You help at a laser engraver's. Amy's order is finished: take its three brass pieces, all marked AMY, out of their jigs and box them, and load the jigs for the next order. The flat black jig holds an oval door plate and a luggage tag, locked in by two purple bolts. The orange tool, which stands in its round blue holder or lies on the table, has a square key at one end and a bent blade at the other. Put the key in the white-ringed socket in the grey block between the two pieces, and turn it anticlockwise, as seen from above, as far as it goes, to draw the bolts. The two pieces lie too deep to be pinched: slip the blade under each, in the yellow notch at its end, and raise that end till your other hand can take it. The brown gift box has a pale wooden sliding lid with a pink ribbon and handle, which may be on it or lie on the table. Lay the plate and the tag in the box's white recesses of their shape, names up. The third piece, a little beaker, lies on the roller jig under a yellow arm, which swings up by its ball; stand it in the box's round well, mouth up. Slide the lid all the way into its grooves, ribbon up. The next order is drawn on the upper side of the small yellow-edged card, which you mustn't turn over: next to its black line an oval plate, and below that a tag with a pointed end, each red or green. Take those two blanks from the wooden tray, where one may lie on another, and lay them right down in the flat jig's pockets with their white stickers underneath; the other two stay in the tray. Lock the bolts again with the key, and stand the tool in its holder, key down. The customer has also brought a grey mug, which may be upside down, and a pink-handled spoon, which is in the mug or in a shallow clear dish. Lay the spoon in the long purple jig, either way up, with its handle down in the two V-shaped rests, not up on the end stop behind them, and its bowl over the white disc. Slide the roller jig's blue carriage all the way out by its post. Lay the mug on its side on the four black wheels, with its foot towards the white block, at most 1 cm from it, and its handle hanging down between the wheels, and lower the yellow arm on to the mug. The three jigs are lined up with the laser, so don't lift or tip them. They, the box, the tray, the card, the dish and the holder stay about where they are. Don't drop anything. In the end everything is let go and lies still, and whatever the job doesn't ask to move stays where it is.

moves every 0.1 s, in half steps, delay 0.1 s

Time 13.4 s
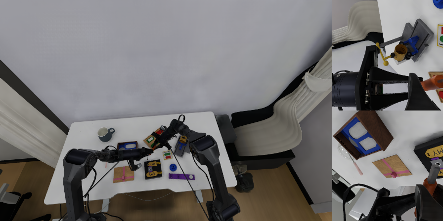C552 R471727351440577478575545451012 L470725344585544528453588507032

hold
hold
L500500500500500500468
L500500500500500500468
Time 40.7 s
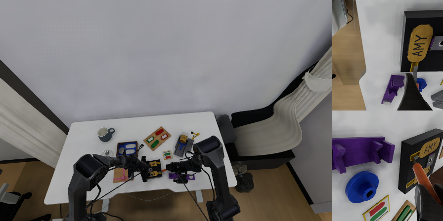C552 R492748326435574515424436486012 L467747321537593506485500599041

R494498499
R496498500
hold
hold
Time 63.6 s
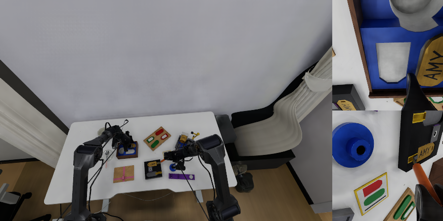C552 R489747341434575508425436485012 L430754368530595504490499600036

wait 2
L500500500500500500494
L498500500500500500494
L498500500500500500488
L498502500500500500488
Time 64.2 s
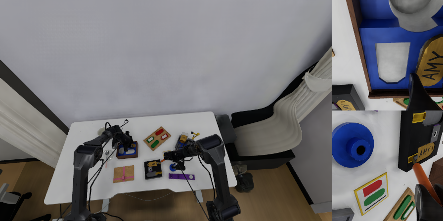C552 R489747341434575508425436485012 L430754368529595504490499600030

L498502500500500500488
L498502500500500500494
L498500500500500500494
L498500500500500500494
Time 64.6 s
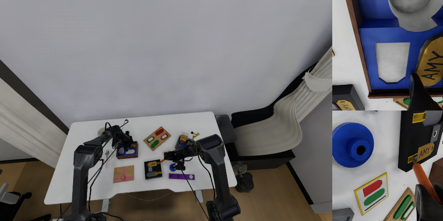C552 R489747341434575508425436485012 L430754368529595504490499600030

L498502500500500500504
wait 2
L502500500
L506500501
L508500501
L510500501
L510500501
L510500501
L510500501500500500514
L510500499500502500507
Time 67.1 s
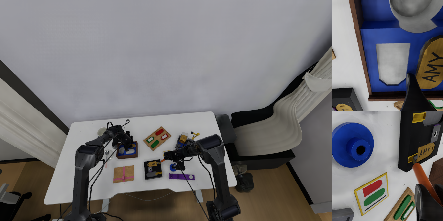C552 R489747341434575508425436485012 L429755368522597503490499600037

L468498499497498530500
L468498497498498528500
L468500495496498528500
L478502496496498520500
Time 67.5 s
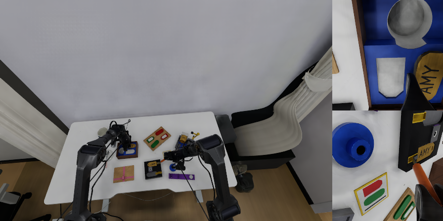C552 R489747341434575508425436485012 L424754368507600501491499600037

L488502497497500510500
L496502498
hold
hold
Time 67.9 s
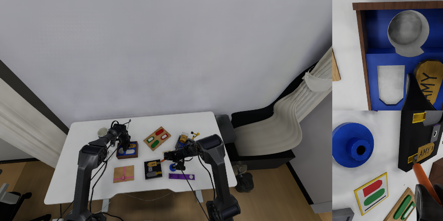C552 R489747341434575508425436485012 L422754368500600500490500600037

L500506498
L500508496
L500508498
L500504498
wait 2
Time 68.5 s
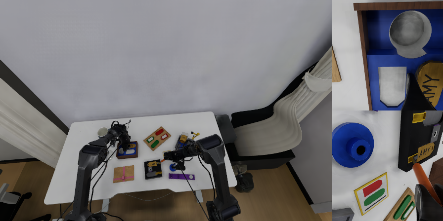C552 R489747341434575508425436485012 L422755367500600500490500600037

hold
L500502500502500500494
L500502500500500500494
L500502498500500500488
L500500498500500500488
L500500498500500500488
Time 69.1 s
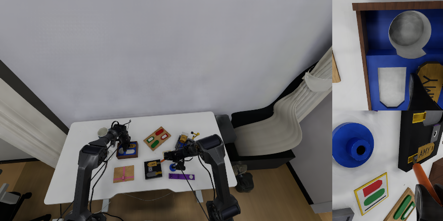C552 R489747341434575508425436485012 L422755367500600500490500600030

L500500498500500500494
L500502498500500500494
L500500498500500500494
L500500500500500500504
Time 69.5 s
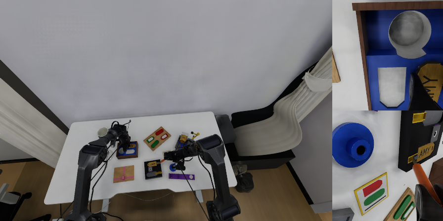C552 R489747341434575508425436485012 L422755367500600500490500600030

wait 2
L502500498500498500500
L504500498
L506500497500496500500
L508498497498494500500
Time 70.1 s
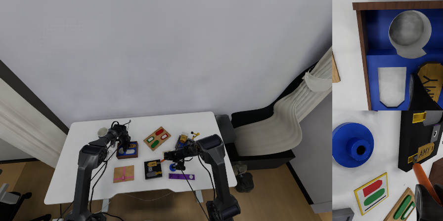C552 R489747341434575508425436485012 L422755367500600501490499599030

L506500497
L506500497
L504500498498498500514
L504500498500500500507
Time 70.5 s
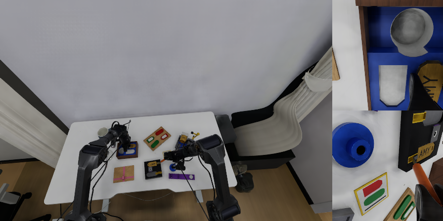C552 R489747341434575508425436485012 L422755367500600501488499599032

L504500498
hold
hold
hold
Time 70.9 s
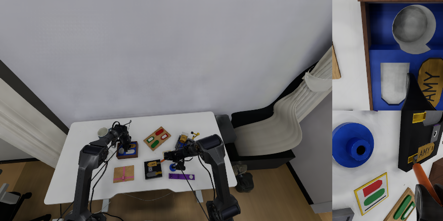C552 R489747341434575508425436485012 L423755367500600500488500599037

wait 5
L498482500
L498466500
L504440496
L511418493500498498500
L551440466501498488500
L590470439502498480500
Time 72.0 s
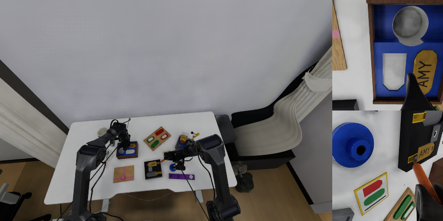C552 R489747341434575508425436485012 L423749366500600500488500599037

L619496422504498474500
L631506423506496472500
L631502427509494471505
L629500429509494471505
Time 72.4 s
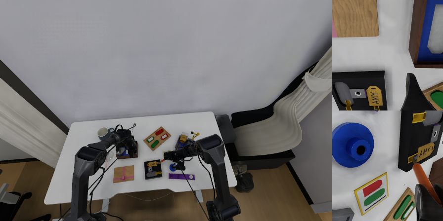C552 R489747341434575508425436485012 L440747352512599499488502599038

L618498438508494473500
L607498445508496475500
L584494461508496481500
L565494471507498485500
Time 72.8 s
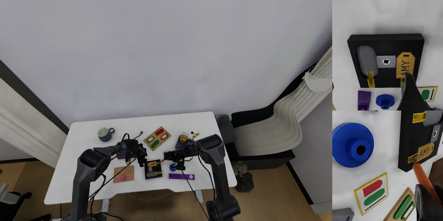C552 R489747341434575508425436485012 L459748340525597502485502599041

L537492489505498490500
L520490500504500494500
L510490505504500496500
L507490507
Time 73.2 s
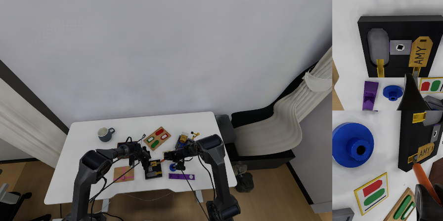C552 R489747341434575508425436485012 L464748336528596503484502599041

L507492507
L507492507
L506492504
L504494502
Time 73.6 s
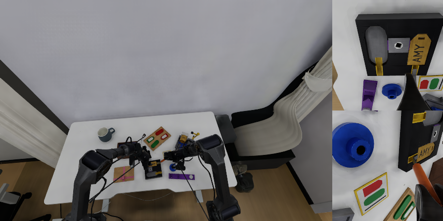C552 R489747341434575508425436485012 L465747337529596504484501599041

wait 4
R498502498
R498504498
R498506498502502500490
R496508498
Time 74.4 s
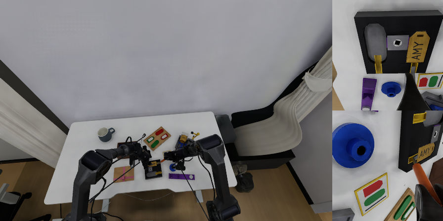C552 R489747341434575508425436486012 L465747337530595505484500599041

R496508496
R499510494
R499508492
R499508490
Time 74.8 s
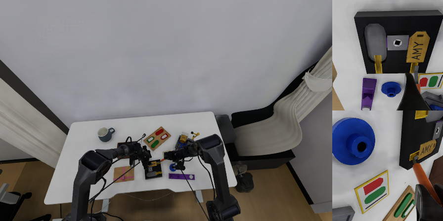C552 R488748342434575510425436485012 L465747337530595505484500599041

R501508490
R501508490
R501508490
R501508490
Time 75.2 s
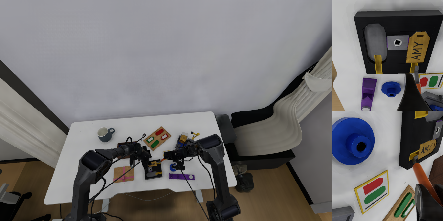C552 R488748343434574511425435485012 L465747337530595505484500599041

R501508490
R501506492
R501506492
R501506494
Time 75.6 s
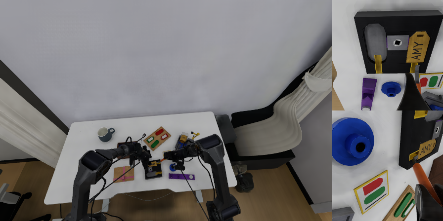C552 R488748342434574511425435486012 L465747337530595505484500599041

R501504494
R500504496
R500504496
R502504498
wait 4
R500510500
R498516500
R500516500
R502514498
R504512498
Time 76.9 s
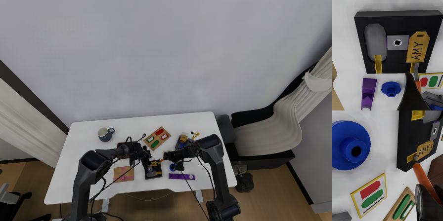C552 R487748342432573510427433486012 L465747337530595505484500599041

R504512498
R504512498
R504512498
R506512501
R506512499
R506512499
R506512499
R506512499
R506512501
R506512501
R506504501
R508498501
R508492501502500496490
R510486503
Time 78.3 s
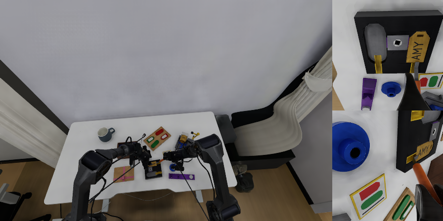C552 R487748342432572510427433487012 L465747337530595505484500599041

R508486505
R507488507
R505488508
R497480510
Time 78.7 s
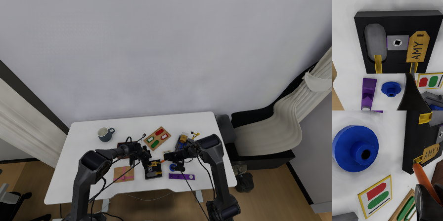C552 R489750341435575510424436486012 L465747337530595505484500599041

R497480510
R497480510
R497480510
R497482508
R496488506
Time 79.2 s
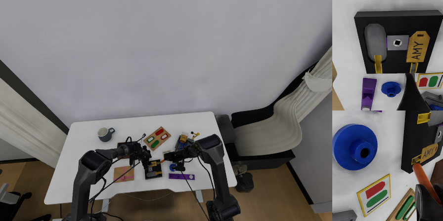C552 R489748341435575510424436485012 L465747337530595505484500599041

R496492504
R496494504
R498496504
R498496502
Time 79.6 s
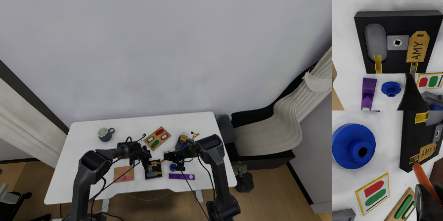C552 R489748341435575510424436485012 L465747337530595505484500599041

R498496502
R498498504
hold
hold
hold
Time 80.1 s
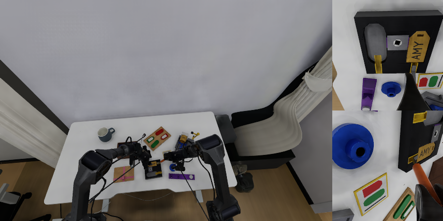C552 R488747341434575510425436485012 L465747337530595505484500599041

R500504502
R502508500
R502508500
R502508500
R502508500
R502508502
R500506504
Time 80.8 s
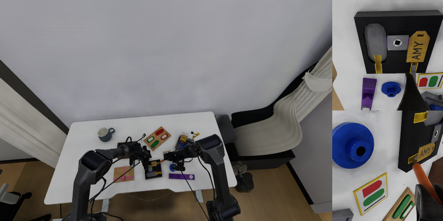C552 R488748341434574510425436484012 L465747337530595505484500599041

R499504508
R499502506
R499502506
R498506502
